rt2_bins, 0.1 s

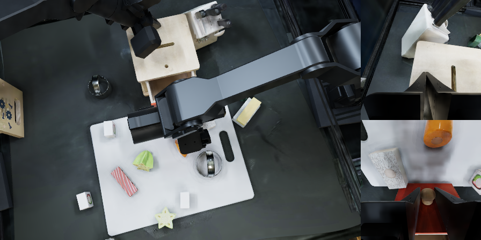R 57 -53 55, 32 -1 -95, 0 100 -1, 20. L 257 -48 123, 4 -61 -79, -99 -12 4, 0. Camera -119 -11 704, 23 -6 -97, -25 -97 0

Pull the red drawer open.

0 126 128 128 128 128 128 220 128 128 128 128 128 128 255
